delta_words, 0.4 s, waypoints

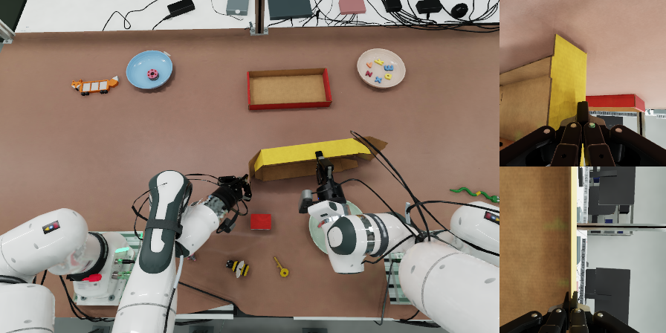R 208 782 308, -12 16 98, -2 -99 15, 4. L -34 851 254, 45 58 68, -85 7 51, 1. Camera 938, -2 94 33, 100 2 0

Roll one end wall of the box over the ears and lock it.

R left 3 down 4 near 3 tipnear 1 close 4 L right 21 up 1 away 6 tipaway 2 cw 2 open 61
